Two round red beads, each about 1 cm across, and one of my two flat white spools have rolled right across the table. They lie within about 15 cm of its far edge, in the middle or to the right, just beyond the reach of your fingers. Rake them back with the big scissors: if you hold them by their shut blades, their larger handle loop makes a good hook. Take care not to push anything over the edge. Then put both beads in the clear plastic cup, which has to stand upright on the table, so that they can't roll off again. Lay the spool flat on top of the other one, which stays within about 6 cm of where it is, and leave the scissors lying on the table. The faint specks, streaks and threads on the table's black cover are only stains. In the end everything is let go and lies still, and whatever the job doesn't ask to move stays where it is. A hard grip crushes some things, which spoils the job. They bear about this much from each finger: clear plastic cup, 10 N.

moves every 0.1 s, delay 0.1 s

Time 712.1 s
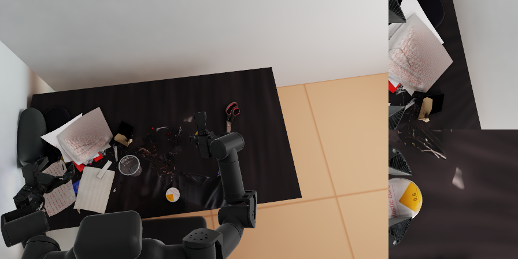C573 R506830343491591541598500522061e536775251 L364795312520558579597500476108e373783191

R479502437500492500490
R479502437499492500490
R479502437499492500490e519497455
R479501437500491500490e523491455
R478502434499490499490
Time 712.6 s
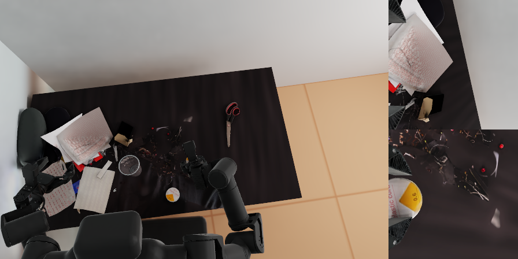C573 R495830310484590540593500537061e544777227 L364795312520558579597500476108e373783191

R479501441499492499490
R481501450499494500490e518485470
R487500466500496500490e523481483
R493501476499496500490
R496501488
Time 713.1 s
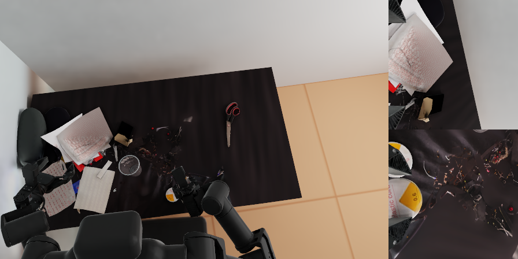C573 R487830290481591538589500545061e551773214 L364795312520558579597500476108e373783191

R499500496
Re504496501
hold
R498499499
R498499499
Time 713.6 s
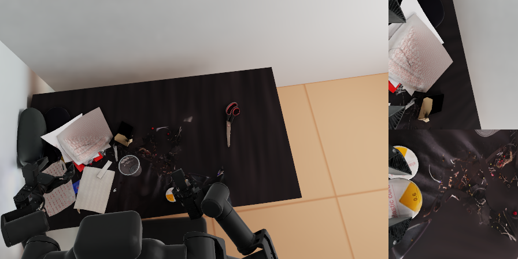C573 R487830288481591537589500546061e552771213 L364795312520558579597500476108e373783191

hold
hold
hold
R492504496
R484509491
R472515484e492506499
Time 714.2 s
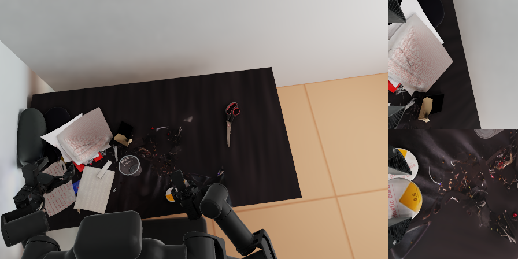C573 R485831287481591537589500546061e551772213 L364795312520558579597500476108e373783191

R465519480e489508498
R472520482
R479517487
R490514494
R495512496
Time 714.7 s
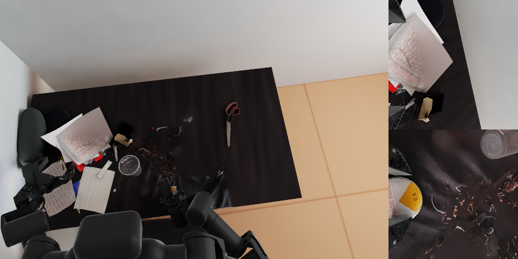C573 R473839280481591538589500546061e546775211 L364795312520558579597500476108e373783191

R500508499
R501505498
R501503499500499499521
R501503499500499499521
R501502500500500500517
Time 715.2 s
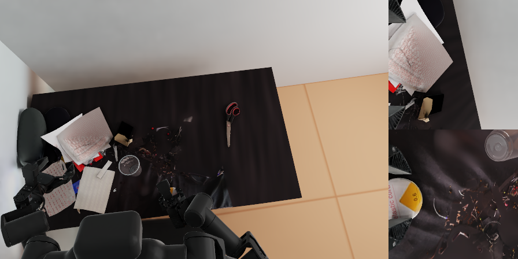C573 R472842280480591537588500547070e546776211 L364795312520558579597500476108e373783191

R501501500500500500506
hold
hold
hold
R501494500
R501487500
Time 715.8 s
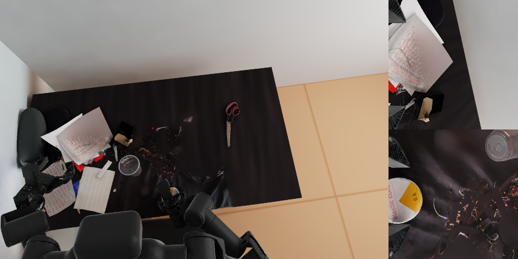C573 R472842279481591537588500547081e546775211 L364795312520558579597500476108e373783191

R498474502
R497465503
R490467509506498505514e509495505
R484473513511496508514e519486500
R476481511516492511511
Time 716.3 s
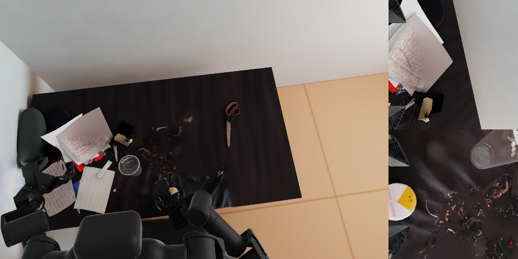C573 R470829281476588541587501549087e547775212 L364795312520558579597500476108e373783191

R467486510519490515505
R463489506520488516500
R462492503519487516500
R465496503518488515500
R467496506519489514500
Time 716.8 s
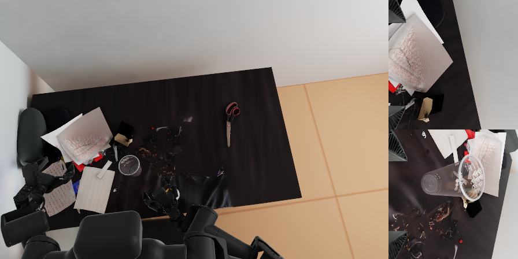C573 R453820290446557562577502564095e558765208 L364795312520558579597500476108e373783191

R468501510514491511500
R469504516510494509500
R477503519506497505500e476522503
R484506515e480517502
R492501510
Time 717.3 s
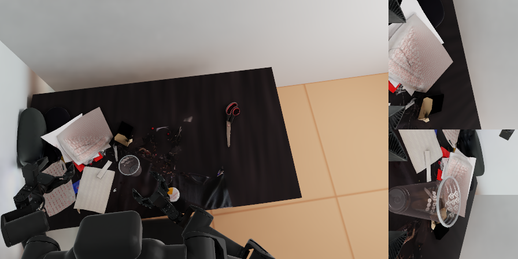C573 R439821296431535563568500574095e551771209 L364795312520558579597500476108e373783191

R497499505
R499499501
R499499501
R499498501
R498498501
R499498501
hold
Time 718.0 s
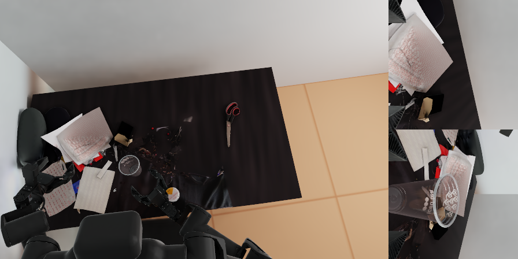C573 R437822297431535564568500573095e549774209 L364795312520558579597500476108e373783191

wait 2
R494502505500500500495
R489505510500500500495
R482509517500500500495
R478511522500500500495
R478509523
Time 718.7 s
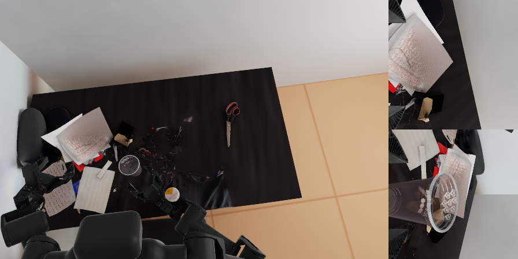C573 R432824302431535564568500573090e543778212 L364795312520558579597500476108e373783191

R479509521
R485507514
R491504509
R496503504500500500495
R499501501500500500495
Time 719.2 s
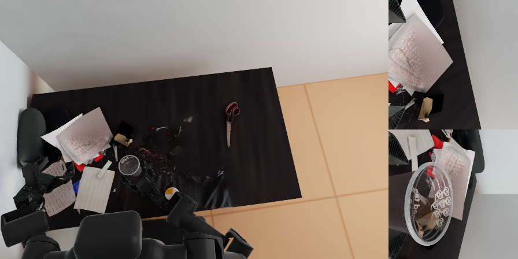C573 R424827310431534564568500573087e535783217 L364795312520558579597500476108e373783191

R500501499500500500495
R500501500500500500495
R500501500500500500495
R500501499500500500495
R499500499500500500495
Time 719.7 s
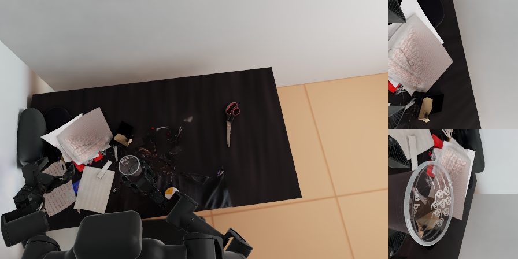C573 R424827310431534564568500573080e534783217 L364795312520558579597500476108e373783191

R500501500500500500495
R500500500500500500495
hold
hold
hold
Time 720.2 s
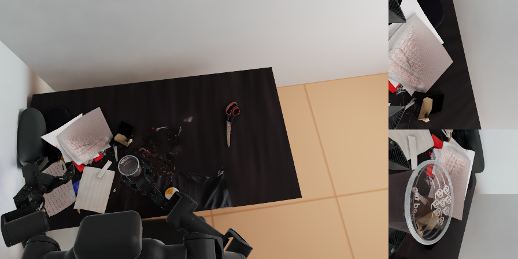C573 R424827310431534564568500573075e534783217 L364795312520558579597500476108e372783191

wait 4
R500492500 L510505506498503501460
R500484500 L520509511497506503460
R505474503501501498500 L536516521495511505460
R508470504501502497500 L548523527492514506460
R521477512504504491500 L554523530491515506460
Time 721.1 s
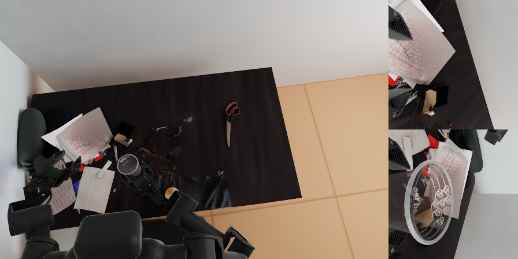C573 R425820310432536564568498573075e536782218 L374801317525564573594503466066e366783199

R534490518506505485500 L554522530492515506469
R543498524508506481500 L553522531493516507483
R546501526509507479500e507496507 L553522530492516507494
R546502526508507478500e504498508 L552522531492515507500
R546503525508508479500 L551521532492515507500
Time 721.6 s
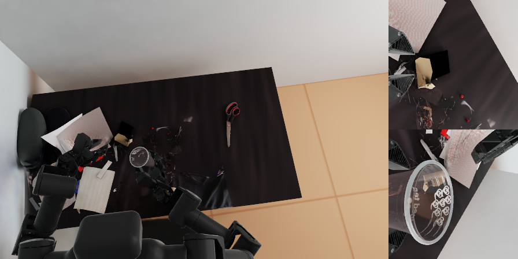C573 R445819320453546575570468563075e541780221 L401813332534578553581505441031e358781230

R546502526508507479500 L551522531492515507500
R545504524507507479500 L551521531492515507500
R546502526508507478500 L551522530492515507500
R546505525508507478500 L549521531493515508500
R546505526508507478500 L542519527493513507500
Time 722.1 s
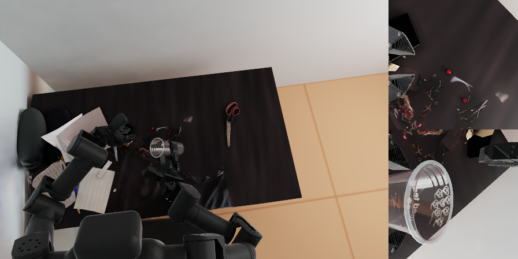C573 R469820333484547587558434547075e543778229 L427826347536588531561503421031e368772261

R546506525507507478500 L536516524494511506500
R540504522507506481500 L523511517496507505500
R535503520506505483500 L514506511498504503500
R524503513504504488500 L505503506
R514501509503502493500e496502502 L500501502
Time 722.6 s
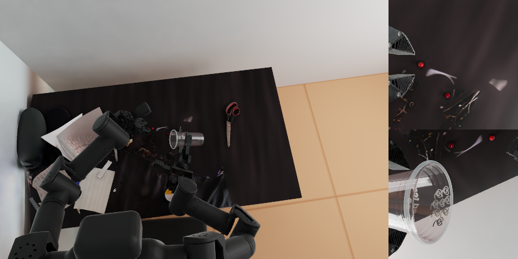C573 R490823344509537592536412532075e542778236 L442832356533593519549500413031e383762276

R505501504
R502503500 Le497496503
Le497496503
L498499501
hold
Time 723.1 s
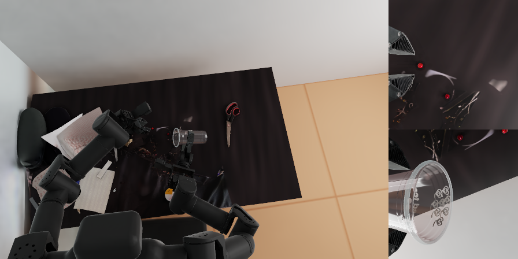C573 R493823346511535593532410530075e541778236 L441832357533593519549500413031e383760277

hold
hold
hold
hold
hold
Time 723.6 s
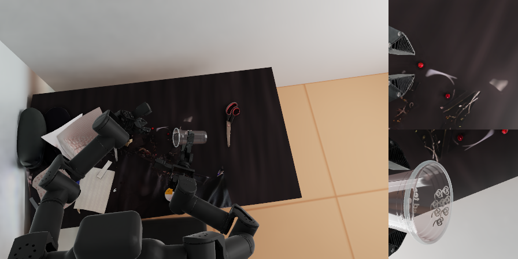C573 R493823346511535593532410530075e541778236 L441832356533593518549500413031e383760277

L504507503
L508514505
L511523505
L512528506
L508524502
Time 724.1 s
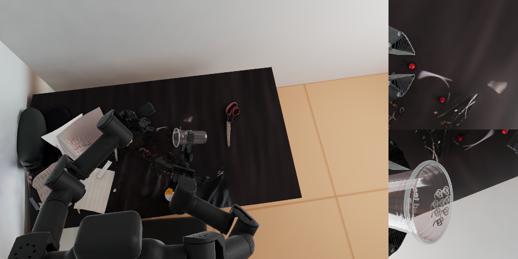C573 R493823346511535593533410530075e541778236 L445838359533592519548501412031e387760278

L502517500
L499511500e501496503
L499507499e499495504
L497502502500501501470
L499501501500501500470
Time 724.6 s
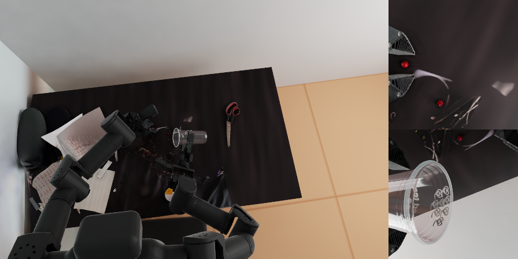C573 R493823346511535593533410530075e541778236 L447845359533593518548500413026e391759278

L500501500500500500480
L499501499500500500493
L500501499500500500493
L500501499500500500493
L500493499
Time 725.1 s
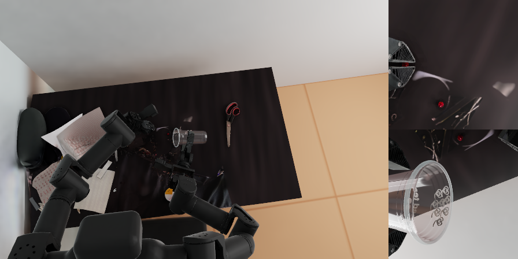C573 R493823346511535593533410530075e541778236 L446845359533593518548500412008e391759279

L500486499
L507472496501503497493
L513462492502505494493
L524457483504510489493
L533458474505514486493
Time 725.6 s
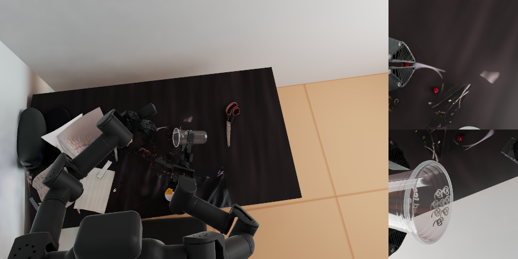C573 R493823346511535593533410530075e541778236 L450833356539590517543499410008e384759278

L536460470505515484493
L536460469506516484493
L529466474505513486493e481503492
L525471477504511488493
L515480486503507493493
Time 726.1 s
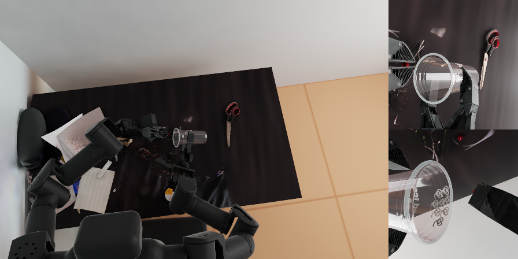C573 R493823346511535593533410530075e541778236 L468814342565575511518499402008e373763273

L511487490501505496493
L505493497501502498493
L501497500
hold
hold
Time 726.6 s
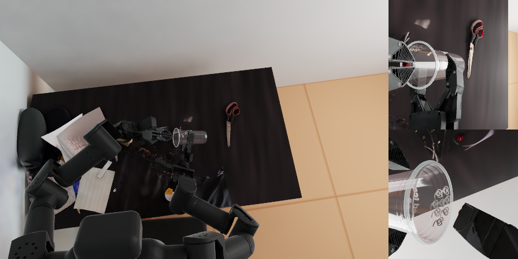C573 R493823346511535593533410530075e541778236 L471809338570571509513500401008e371763272

hold
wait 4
L504504500
L508508501
L514516501499502500493
L518521502
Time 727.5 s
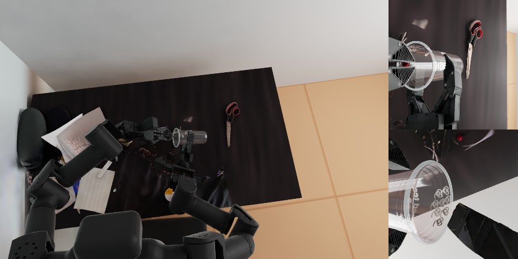C573 R493823346511535593533410530075e541778236 L474811339570570509512500401008e373764272

L516520502
L514517502500501501493
L509512501
L506508500
L503504501500500500514
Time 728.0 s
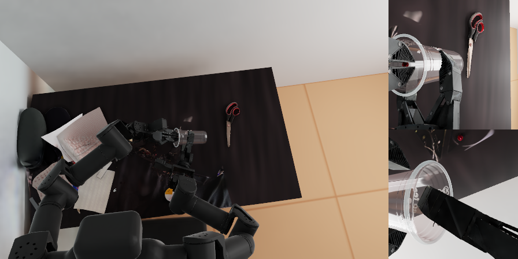C573 R493823346511535593533410530075e541778236 L481818340570571507510500401008e380765273

L501503501500500500506e498494504
L499502500e497494504
L497501502
hold
hold
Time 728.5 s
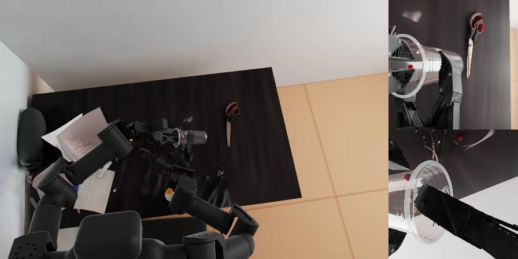C573 R493823346511535593533410530075e541778236 L481819340571570507510500401014e379763274

hold
L494495500
L489490499
L480479499
L474472498
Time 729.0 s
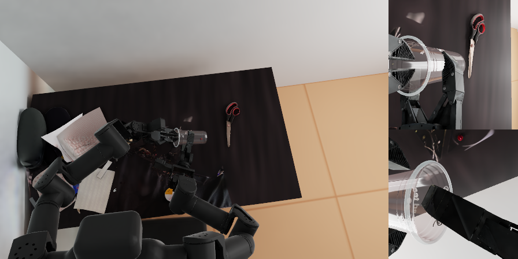C573 R493823346511535593533410530075e541778236 L478817339570571507510499401014e377763274

L473485505500497503516
L475501509499494506516
L478525514498490510512
L480541519498486513500
L484544515497487512500
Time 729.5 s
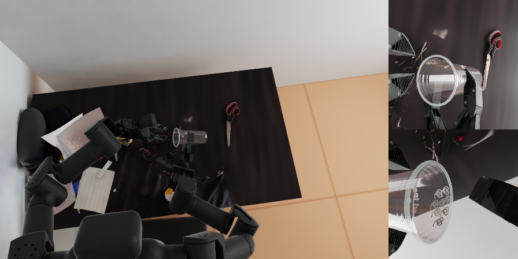C573 R493823346511535593533410530075e541778236 L464818344560579514522500403029e372761274

L487538512497490510500
L491526509498493507500
L495516505498496504500
L497507503
L498502501
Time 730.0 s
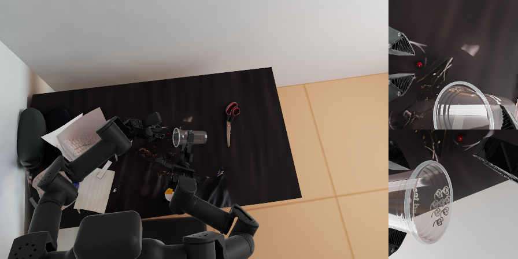C573 R493823346511535593533410530075e541778236 L459832349547586518536500407029e381762276

hold
hold
L506506502
L511512504
L516520505
L518525506
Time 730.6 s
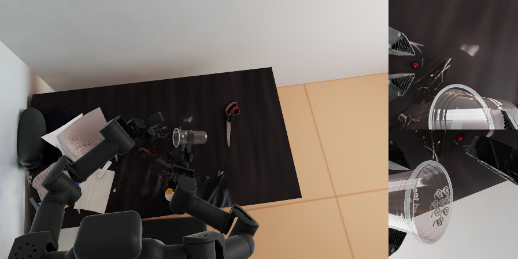C573 R493823346511535593533410530075e541778236 L462836351547586518536500407029e384762276

L511522503
L503516501
L499511500
L500507499
L500504499500500500471e499496503
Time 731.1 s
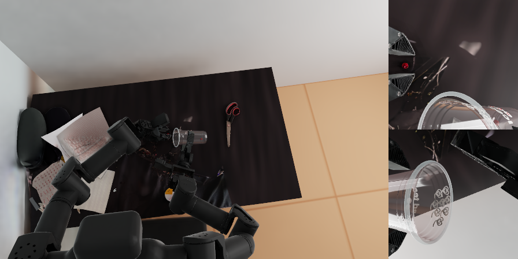C573 R493823346511535593533410530075e541778236 L466844352547587518536500407029e392762276

L500502499500500500471e498496503
L498500502501501501481
L499501501501500501493
L499501500500500500493
L500501499500500500493
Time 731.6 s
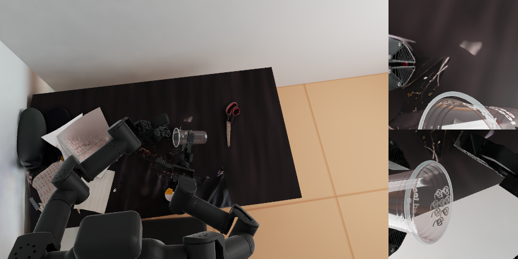C573 R493823346511535593533410530075e541778236 L466844352547587518536500407007e391761277

L500494499
L500487500
L500471498501502498493
L499459495501504496493
L498452488503507492493
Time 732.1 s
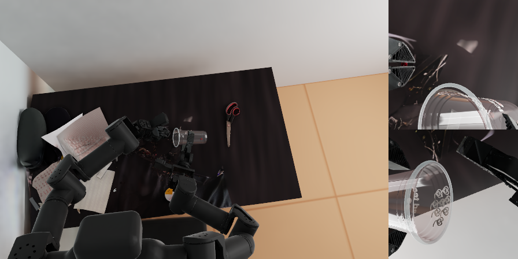C573 R493823346511535593533410530075e541778236 L466838350548586517534499406007e386761277

L498448480504511488493
L505450476503512487493
L516452477504512487493
L518464482503510490493
L512477489502506494493
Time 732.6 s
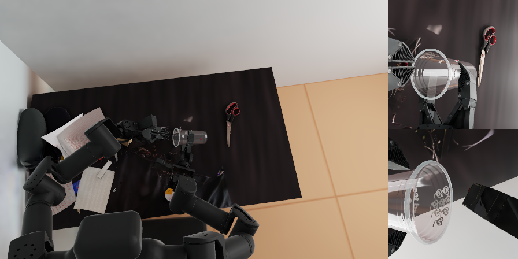C573 R493823346511535593533410530075e541778236 L469813340567574511516499401007e370760274

L507488495501503497493
L503495498
hold
hold
hold
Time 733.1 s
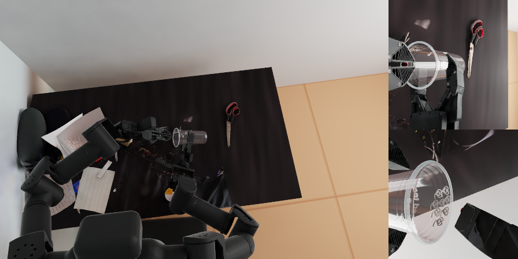C573 R493823346511535593533410530075e541778236 L471809338570571509512500401007e369760274

L504503500
L508507501
L515515501
L519520502500502500493
L518520500
L514518501
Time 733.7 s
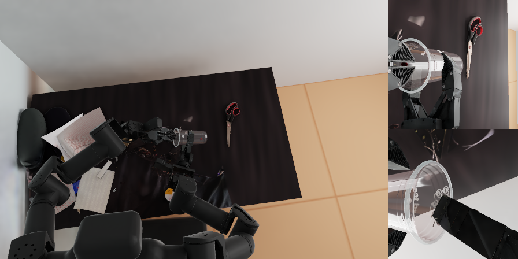C573 R493823346511535593533410530075e541778236 L477815339570571508511500401007e374761275

L510511501
L506507500
L503504501500501500514
L501503500500501500506
hold
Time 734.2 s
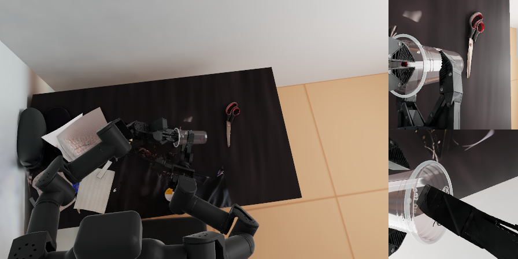C573 R493823346511535593533410530075e541778236 L481819340571571507510500400011e378762275

hold
hold
hold
hold
hold
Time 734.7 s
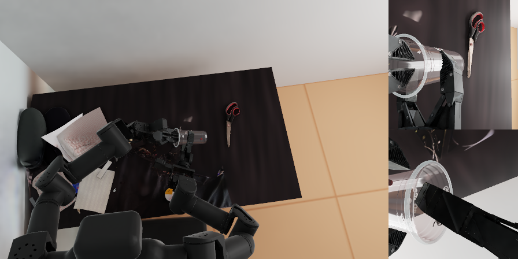C573 R493823346511535593533410530075e541778236 L481819340570571507510500400013e378762275

hold
hold
hold
hold
hold
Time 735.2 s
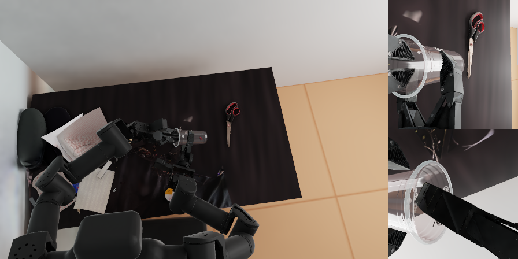C573 R493823346511535593533410530075e541778236 L481819340570571507510500400013e378761275

L493492499
L485485499
L475473501
L470465501
R490499495497498505500 L473457517501500500527
R480499490495495509500 L479453530501500500527
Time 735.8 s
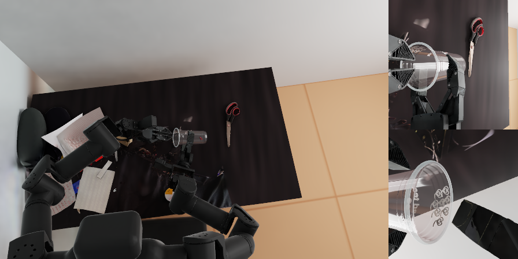C573 R492823346510536593534411531075e542778236 L470808340570571506509500400017e369758276

R467496483494492515500 L486462531501499500520
R459497478491489519500 L490474525500499500506
R456496476490488520500 L496488512
R458494477491489519500 L499495505
R457495476490489520500
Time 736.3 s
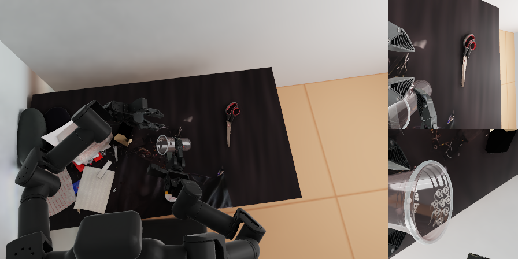C573 R471822335481549585551431551075e546776231 L465795351570571507510500400039e369749281

R457496476490489520500
R458495476491489520500e501501485
R458496476490489520500e498503486
R458498476489490520500
R458497478490490519500
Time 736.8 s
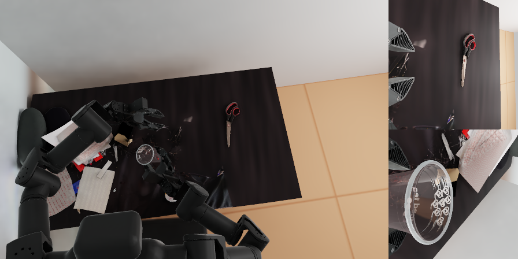C573 R447820322445550567557464574075e547776225 L465795351570571507509500400039e369749281

R458498477490489519500
R459499478491489519500
R467503483492492515500
R474508485493494512500
R484511492496496507500e486508495
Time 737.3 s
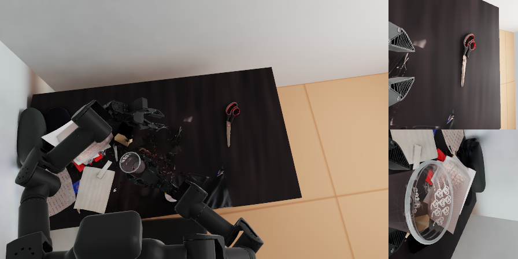C573 R426819310420537547549496587075e542779224 L465795351570571507509500400039e369749281

R493517497498499503500
R498516500
R500516499
R500511499
R500507499
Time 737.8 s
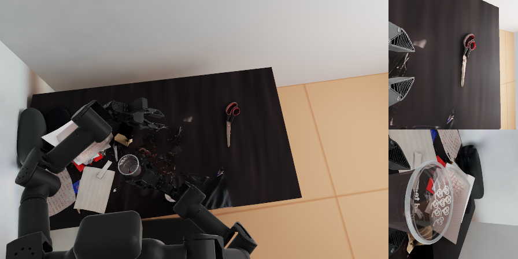C573 R423826309417534545548500588075e538782222 L465795351570571507510500400039e369749281

R500503499500499500515
R500501499500499500515
R500500500501500499512
R500500501501500499505
hold
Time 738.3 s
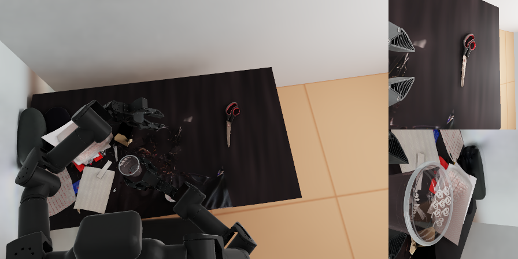C573 R423827309417534544547500588090e538782222 L465795351570571507510500400039e369749281

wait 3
R506497496500500500509
R512493493500500500509
R522488488500500500507
R530483485
R529484485
